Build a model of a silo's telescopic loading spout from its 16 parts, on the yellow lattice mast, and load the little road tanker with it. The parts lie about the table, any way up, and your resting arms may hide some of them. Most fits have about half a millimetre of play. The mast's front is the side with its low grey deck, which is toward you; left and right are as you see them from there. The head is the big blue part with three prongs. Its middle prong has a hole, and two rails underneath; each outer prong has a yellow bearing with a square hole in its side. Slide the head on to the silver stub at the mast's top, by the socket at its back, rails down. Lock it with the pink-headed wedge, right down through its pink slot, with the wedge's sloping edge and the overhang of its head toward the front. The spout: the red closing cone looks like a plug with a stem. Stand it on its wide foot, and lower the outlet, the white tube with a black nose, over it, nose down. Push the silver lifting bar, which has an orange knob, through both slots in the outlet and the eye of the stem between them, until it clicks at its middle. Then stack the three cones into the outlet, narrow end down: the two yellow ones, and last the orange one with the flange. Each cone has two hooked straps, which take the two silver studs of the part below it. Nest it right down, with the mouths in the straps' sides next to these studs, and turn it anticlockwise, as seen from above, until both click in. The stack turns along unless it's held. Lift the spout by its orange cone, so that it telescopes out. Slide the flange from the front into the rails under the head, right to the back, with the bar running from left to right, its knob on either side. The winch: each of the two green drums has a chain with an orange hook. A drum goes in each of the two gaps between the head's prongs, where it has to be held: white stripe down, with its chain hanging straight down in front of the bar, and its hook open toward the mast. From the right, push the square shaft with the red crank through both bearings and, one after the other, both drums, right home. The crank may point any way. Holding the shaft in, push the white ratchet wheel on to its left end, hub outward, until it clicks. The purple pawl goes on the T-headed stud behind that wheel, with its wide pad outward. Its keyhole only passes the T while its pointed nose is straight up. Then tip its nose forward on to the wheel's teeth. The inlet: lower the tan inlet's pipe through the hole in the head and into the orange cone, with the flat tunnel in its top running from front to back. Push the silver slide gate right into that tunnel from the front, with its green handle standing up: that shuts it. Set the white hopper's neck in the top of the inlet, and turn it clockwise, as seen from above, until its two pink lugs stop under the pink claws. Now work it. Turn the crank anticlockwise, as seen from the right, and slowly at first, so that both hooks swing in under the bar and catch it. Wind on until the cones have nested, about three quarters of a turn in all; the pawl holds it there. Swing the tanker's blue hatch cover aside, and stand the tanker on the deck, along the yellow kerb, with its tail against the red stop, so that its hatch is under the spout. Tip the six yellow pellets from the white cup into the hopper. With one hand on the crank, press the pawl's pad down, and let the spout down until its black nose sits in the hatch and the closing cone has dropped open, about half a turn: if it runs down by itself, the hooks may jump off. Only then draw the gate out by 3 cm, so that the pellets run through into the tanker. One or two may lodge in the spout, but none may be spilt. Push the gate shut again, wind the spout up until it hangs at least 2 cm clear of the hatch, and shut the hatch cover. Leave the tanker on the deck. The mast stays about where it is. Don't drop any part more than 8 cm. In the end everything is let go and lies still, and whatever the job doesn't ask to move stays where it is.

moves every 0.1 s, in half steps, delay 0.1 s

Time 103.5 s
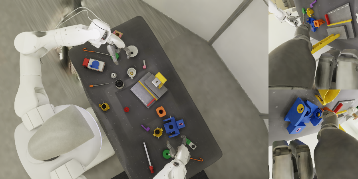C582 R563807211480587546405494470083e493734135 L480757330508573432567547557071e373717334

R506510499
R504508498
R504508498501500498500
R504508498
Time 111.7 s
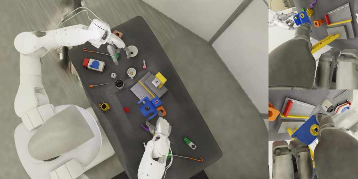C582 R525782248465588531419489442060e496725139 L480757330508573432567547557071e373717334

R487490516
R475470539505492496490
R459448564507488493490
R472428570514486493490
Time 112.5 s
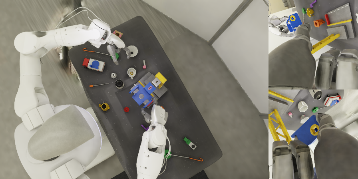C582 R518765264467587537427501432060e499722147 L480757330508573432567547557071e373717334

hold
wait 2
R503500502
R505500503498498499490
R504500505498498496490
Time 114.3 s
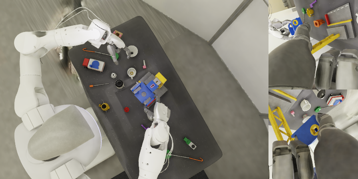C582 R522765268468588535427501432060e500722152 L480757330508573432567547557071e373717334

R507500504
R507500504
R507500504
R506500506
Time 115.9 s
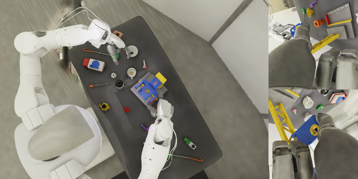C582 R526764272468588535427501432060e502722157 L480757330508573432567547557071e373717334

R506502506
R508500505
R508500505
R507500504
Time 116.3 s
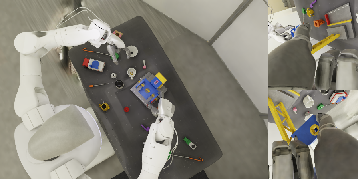C582 R527764273468588535427501431060e502722158 L480757330508573432567547557071e373717334

R500500500
R500500500
hold
hold
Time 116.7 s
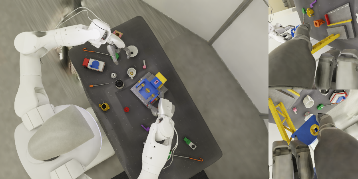C582 R527764273468588535427501431060e502722159 L480757330508573432567547557071e373717334

hold
R502500501500500500529
R502500501500500500529
R502500501500500500523
hold
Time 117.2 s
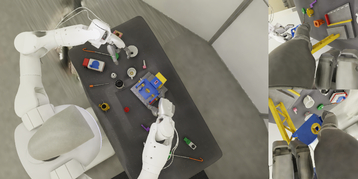C582 R528764273468588535427501431081e502722159 L480757330508573432567547557071e373717334

hold
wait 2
R508476491
R517452480
R524442477
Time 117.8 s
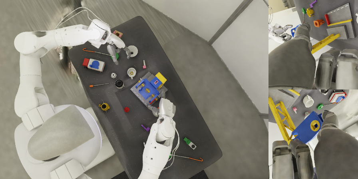C582 R529761272468588535427501431083e502721158 L480757330508573432567547557071e373717334

R522444476
R511466486
R503490495
hold
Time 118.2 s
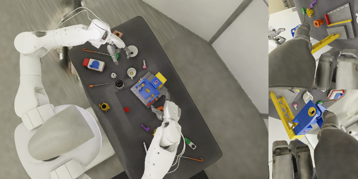C582 R532752268468588535427501431083e501717156 L480757330508573432567547557071e374717334

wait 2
L527538503521514501492
L552576505544526502492
L562590497548532503490
L562590500548532503493
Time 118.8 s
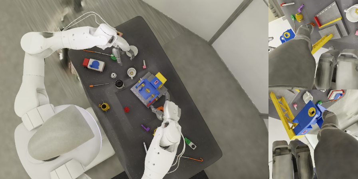C582 R532752268468588535427501431083e501717156 L487768332499585448574535557061e382717334

L562590500548532503490
L560588499549532501493
L560588499549534501490
L562588500548534503494
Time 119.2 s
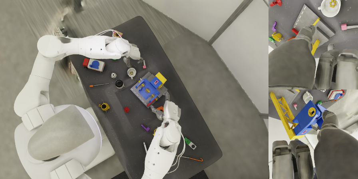C582 R532752268468588535427501431083e501717156 L500787333490598485586516548046e400720331

L562590497548532503500
L562590497548532503500
L562590497549532501500
L563590495549532501500
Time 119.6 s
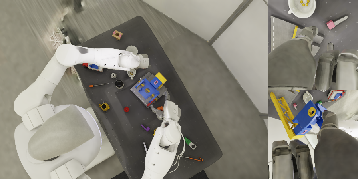C582 R532752268468588535427501431083e501717156 L513805334490596524595503530041e416725323

L537552495528520501500
L510514492506506502500
hold
hold
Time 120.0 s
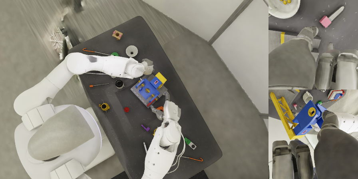C582 R532752268468588535427501431083e501717156 L519814333493591541598499519041e425730316

hold
L500510504
L497516508
L498518506
L498516506
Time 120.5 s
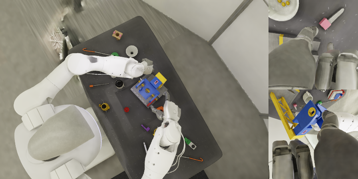C582 R532752268468588535427501431083e501717156 L519816334492591541598500519041e425731316

L500516504497500501500
L498514506
L501510503
L501508503
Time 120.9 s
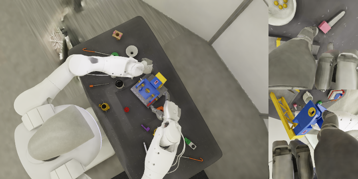C582 R532752268468588535427501431083e501717156 L518819336492591540598500519041e426733315

L499510502
L498510503
L500508504
L501508503
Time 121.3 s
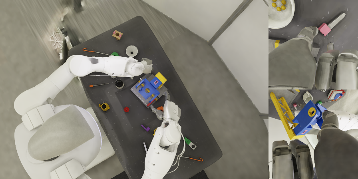C582 R532752268468588535427501431083e501717156 L518821337492591540598500519041e426734315

L499508502
L499508502
L501506503
L501506503
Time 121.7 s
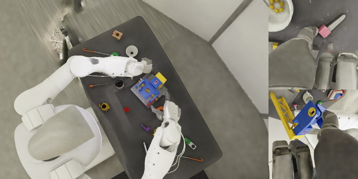C582 R532752268468588535427501431083e501717156 L518823337492591540598500519041e426735314

L501508503
L499508502
L499508502498502499500
L501506503
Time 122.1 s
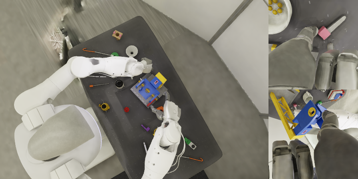C582 R532752268468588535427501431083e501717156 L518824338492591540598500519041e427736314

L499506502
hold
hold
hold
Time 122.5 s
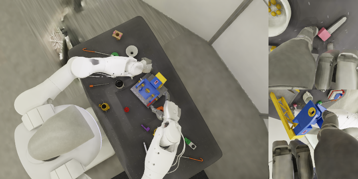C582 R532752268468588535427501431083e501717156 L518825338493592539598500519041e427737313

hold
L501504503500500500494
L501506503500500500494
L499506502
L499506502500500500496
L501508503500500500495
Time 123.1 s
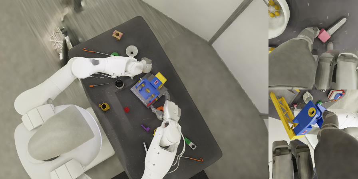C582 R532752268468588535427501431083e501717156 L518826339493592540598500519034e427738313

L501508503
hold
hold
hold
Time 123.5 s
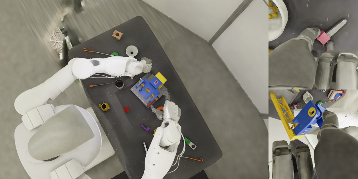C582 R532752268468588535427501431083e501717156 L518827339493592540598500519031e427738312

hold
L498500499500500500470
L498500499500500500470
L500500500500500500484
L500500500500500500484
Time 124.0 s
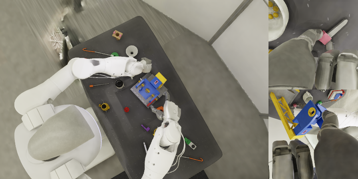C582 R532752268468588535427501431083e501717156 L518827339493592539598500519019e427738313

L500498500500500500484
hold
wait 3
L501470498496500500490
L503440495493498500490
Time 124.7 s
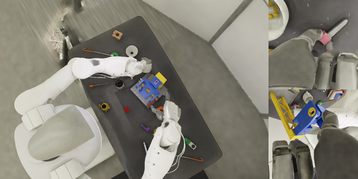C582 R532752268468588535427501431083e501717156 L518826339493592539598500518019e427737313

L513412484469492492490
L519400467448486485490
L515392469447484482490
L511392469453484481490
